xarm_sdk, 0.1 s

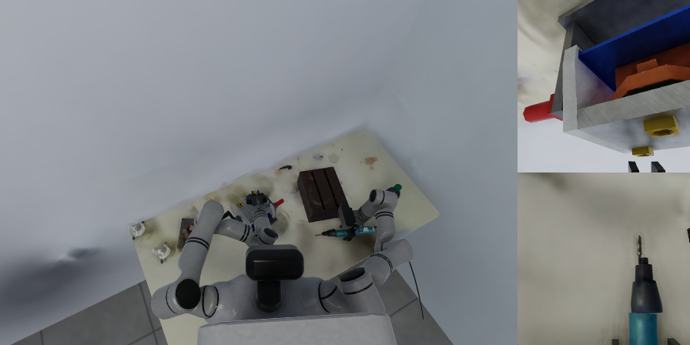R 336 -382 32, -1 17 -99, 100 6 0, 56. L 470 17 170, 85 7 -52, -8 100 0, 20. Camera -146 48 1287, 54 -4 -84, -4 -100 2
right.set_servo_cartesian([335.7, -381.9, 32.2, -179.9, -9.8, 93.7])
right.set_gripper_position(738)
left.set_servo_cartesian([469.7, 17.1, 169.5, -179.7, 58.4, -175.0])
left.set_gripper_position(262)

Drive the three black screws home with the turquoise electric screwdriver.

right.set_servo_cartesian([335.3, -380.0, 27.2, -179.9, -10.0, 93.8])
right.set_gripper_position(741)
left.set_servo_cartesian([470.3, 18.0, 180.3, -179.7, 58.5, -174.7])
left.set_gripper_position(265)
